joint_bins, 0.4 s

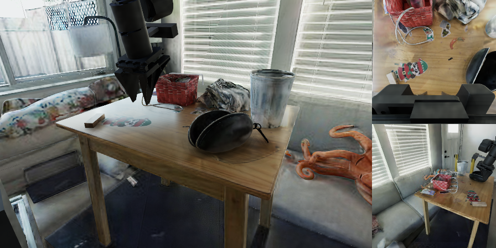R joints -3 101 80 -51 -8 -20, 355 -10 99, 31 13 -94, 32 -95 -3, 39. Camera 105 -440 244, 62 67 -40, 73 -68 -1

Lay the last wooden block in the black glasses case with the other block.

155 105 93 140 127 126 166
